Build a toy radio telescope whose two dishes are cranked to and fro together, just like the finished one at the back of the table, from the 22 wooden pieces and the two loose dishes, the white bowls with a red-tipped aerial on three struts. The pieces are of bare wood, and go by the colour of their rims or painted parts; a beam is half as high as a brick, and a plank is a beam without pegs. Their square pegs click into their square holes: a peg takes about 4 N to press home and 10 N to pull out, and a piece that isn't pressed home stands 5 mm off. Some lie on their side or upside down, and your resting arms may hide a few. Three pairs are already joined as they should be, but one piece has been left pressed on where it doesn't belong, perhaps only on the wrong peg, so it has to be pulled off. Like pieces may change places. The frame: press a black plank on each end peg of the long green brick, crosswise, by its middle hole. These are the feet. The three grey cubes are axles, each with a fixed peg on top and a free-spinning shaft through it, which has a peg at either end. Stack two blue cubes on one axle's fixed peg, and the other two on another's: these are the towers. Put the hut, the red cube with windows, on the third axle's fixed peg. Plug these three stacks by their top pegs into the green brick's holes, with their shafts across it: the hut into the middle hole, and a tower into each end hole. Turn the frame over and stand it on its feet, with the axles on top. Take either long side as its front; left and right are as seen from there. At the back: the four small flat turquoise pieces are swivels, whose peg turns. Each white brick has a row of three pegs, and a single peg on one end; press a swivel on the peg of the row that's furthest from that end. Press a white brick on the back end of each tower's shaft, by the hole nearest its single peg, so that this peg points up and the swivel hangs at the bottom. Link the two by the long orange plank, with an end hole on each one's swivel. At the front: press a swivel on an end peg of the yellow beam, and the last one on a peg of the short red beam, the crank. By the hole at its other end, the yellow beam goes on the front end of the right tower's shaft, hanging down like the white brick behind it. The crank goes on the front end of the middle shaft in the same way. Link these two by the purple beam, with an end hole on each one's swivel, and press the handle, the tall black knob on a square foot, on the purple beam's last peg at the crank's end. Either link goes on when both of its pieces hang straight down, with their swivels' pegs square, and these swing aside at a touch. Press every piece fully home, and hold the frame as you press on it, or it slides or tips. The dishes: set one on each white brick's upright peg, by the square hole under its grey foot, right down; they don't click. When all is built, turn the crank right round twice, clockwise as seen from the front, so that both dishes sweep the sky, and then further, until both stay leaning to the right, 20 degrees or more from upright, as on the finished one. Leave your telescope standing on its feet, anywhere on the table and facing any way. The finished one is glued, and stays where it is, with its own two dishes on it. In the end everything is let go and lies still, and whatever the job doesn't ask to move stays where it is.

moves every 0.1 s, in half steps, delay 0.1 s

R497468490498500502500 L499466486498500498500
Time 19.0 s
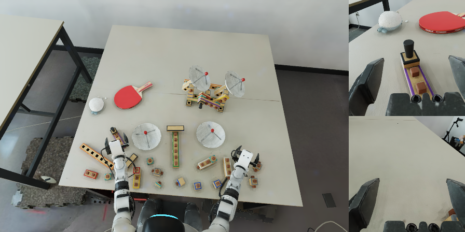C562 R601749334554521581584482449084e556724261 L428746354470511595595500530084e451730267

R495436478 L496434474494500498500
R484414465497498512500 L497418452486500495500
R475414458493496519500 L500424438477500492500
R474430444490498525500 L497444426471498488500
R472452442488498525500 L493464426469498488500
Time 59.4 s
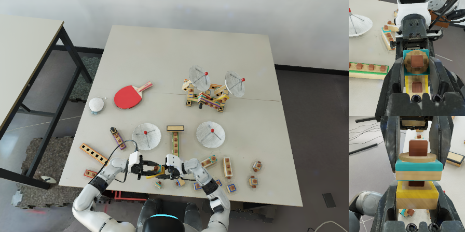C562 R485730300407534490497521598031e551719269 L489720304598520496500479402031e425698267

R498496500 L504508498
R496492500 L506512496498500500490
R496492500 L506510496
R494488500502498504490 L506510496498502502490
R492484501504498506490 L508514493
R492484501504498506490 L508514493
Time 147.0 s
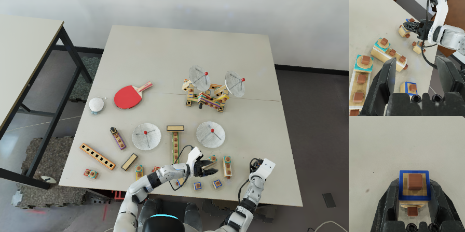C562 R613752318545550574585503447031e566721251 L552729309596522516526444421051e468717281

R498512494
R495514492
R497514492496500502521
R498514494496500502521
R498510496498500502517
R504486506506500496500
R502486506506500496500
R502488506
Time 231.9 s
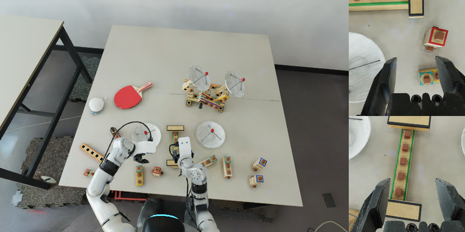C562 R511736330487572569599505514057e530722271 L476732321550587498501497400050e437692280

R480546503465516490500 L492494503
R486538501473514490500 L496496502
R490528503483508493500 L498496502
R492520505494504496500e511490507
R494516504498500496500e514496505
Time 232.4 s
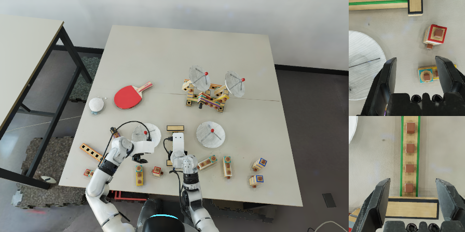C562 R508745331496586551600503502057e524716275 L475731321550587498501497400050e436691279

R488510505
R484508503
R490506505500498500500 Le500486500
R494508506 Le500486500
R496504506 L502506496
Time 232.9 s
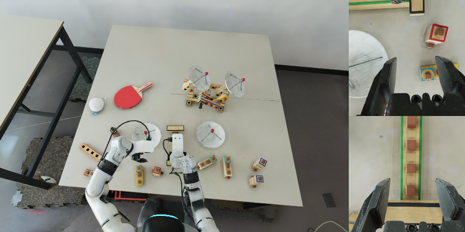C562 R507749331497587549600503501057e526717275 L475730322550587499501499400050e436691279

R496498506 L500508496
R496494506
R496492506
R496490506
R498488506
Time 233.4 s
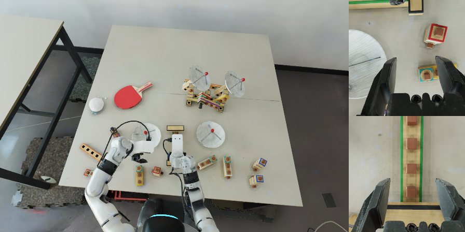C562 R507751331497587549600503501057e526717275 L475731321550587498501497400050e436690279

R496488506
R498490504
R498494502
R500496500
R500496502
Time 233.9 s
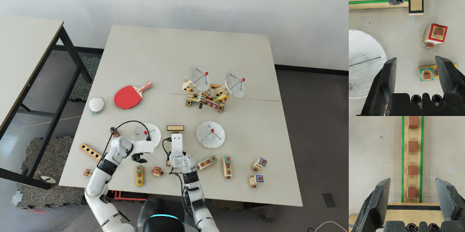C562 R506750331497587549600503502057e526716275 L475731321550587498501498400050e436690279

hold
hold
hold
hold
R500520506498502498500
R501534510
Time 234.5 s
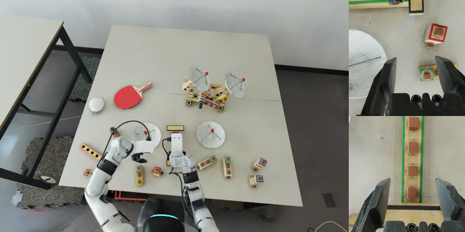C562 R506750332497587550600502502057e526716275 L475731321550587499501498400050e436690279

R501536510
R501532510
R499526510
R501524508
R500520506
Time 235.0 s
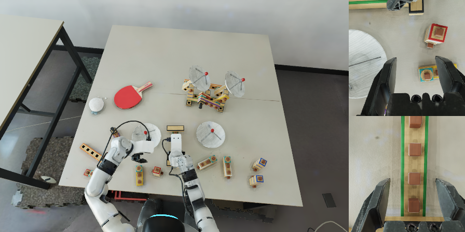C562 R506757333498587549600501502057e526714276 L475731321550587499501498400050e436690279

R502512506
R502512506
R502514506
R500516506
R500512506
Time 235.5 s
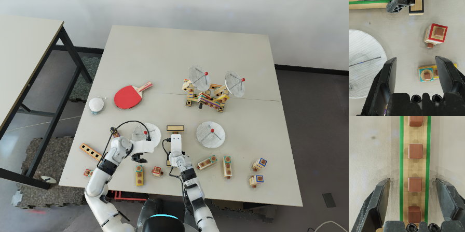C562 R506760334498587549600501501057e526714277 L475731321550587499501498400050e436690279

R500508504500502498460
R498504500500502500460
R500502500500500500460
R498500500500500502469
R500500500500500500469
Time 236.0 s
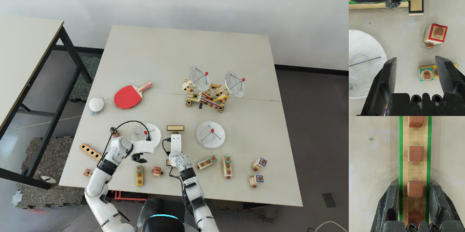C562 R506761335499587549600501501032e525712277 L475731321550587499501498400050e436690279

R500500500500500500469
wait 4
R498474498500500504490 L504498498514506499500
R498448496498498506490 L508496495530510498500
R491434491499494522490 L515496491538516495500
R485434487500490536490 L523494490540518495500
R483448483503488544490 L524492492542518495500
